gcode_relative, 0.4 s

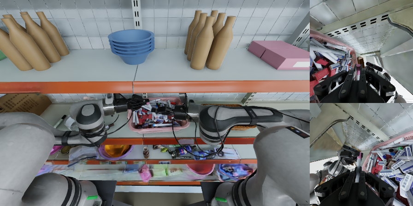R 370 12 160, 25 95 -20, 46 -30 -84, 13. L 423 54 175, 37 -91 -18, -14 -25 96, 15. Camera -28 0 622, 70 1 -71, 1 -100 -1

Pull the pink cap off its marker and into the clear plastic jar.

T1 G91 G1 X-13.7 Y-7.8 Z-4.4 A0.0 B0.0 C0.0 S0.0
T2 G91 G1 X13.7 Y8.4 Z4.1 A0.0 B-0.1 C0.1 S0.0
